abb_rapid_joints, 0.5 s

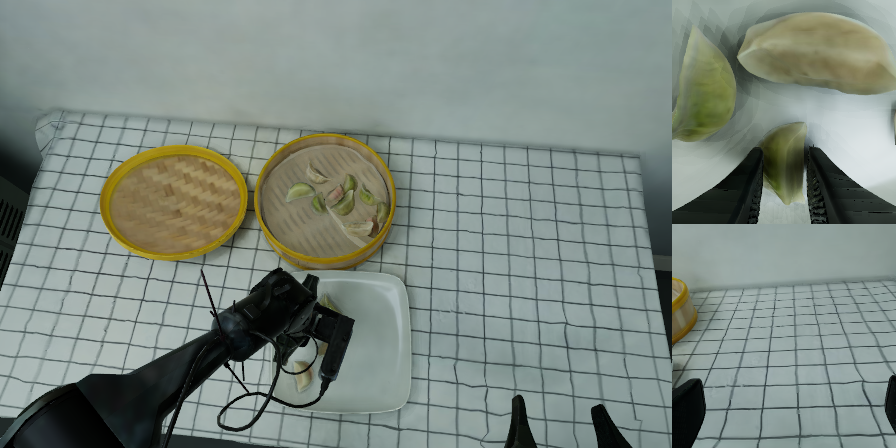R joints -1 -1 4 -1 17 4, 180 -289 155, 96 1 -26, 0 -100 -6, 99. L joints -38 111 -68 -3 48 70, 282 73 26, 4 -2 -100, -96 29 -4, 21. Camera 169 0 773, 38 4 -93, 9 -100 -1
T_ROB_R: MoveAbsJ [-1.5,-0.8,3.6,-1.0,16.6,4.4], vmax, fine, tool0;
T_ROB_R: g_MoveTo 99.4;
T_ROB_L: MoveAbsJ [-37.6,111.2,-68.3,-2.5,48.0,69.9], vmax, fine, tool0;
T_ROB_L: g_MoveTo 21.5;

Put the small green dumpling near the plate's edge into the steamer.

T_ROB_L: MoveAbsJ [-37.4,106.1,-69.5,-2.5,52.7,67.8], vmax, fine, tool0;
T_ROB_L: g_MoveTo 15.5;
